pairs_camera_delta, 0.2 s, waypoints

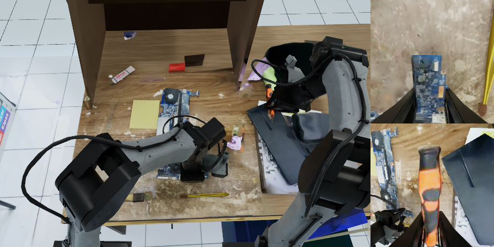R 244 -48 729, -41 28 87, 91 23 36, 18. L 26 154 795, 7 49 87, -3 87 -49, 35. Camera 787, 1 -48 -88

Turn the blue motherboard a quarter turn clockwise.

R: position x=+0 y=+0 z=+0 rotation rx=-0.1 ry=-0.2 rz=+0.0 grip=-18 | L: position x=+2 y=+0 z=+4 rotation rx=+0.8 ry=+0.6 rz=+1.2 grip=-35
